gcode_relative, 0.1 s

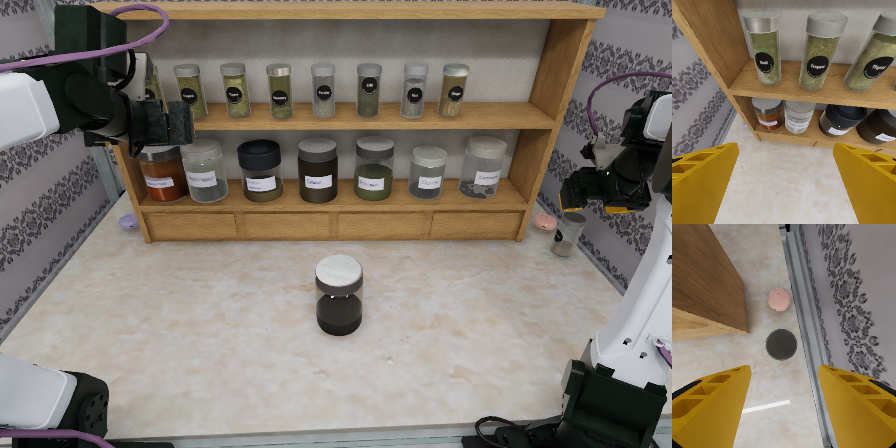R 382 -502 137, 51 -12 -85, -18 -98 3, 67. L 373 283 307, 87 9 -48, 9 -100 -1, 92. Camera -229 12 530, 82 -3 -57, -4 -100 0

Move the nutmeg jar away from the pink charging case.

T1 G91 G1 X0.1 Y0.0 Z-0.7 A0.0 B0.0 C0.0 S66.3
T2 G91 G1 X0.0 Y0.0 Z0.0 A0.0 B0.0 C0.0 S93.0
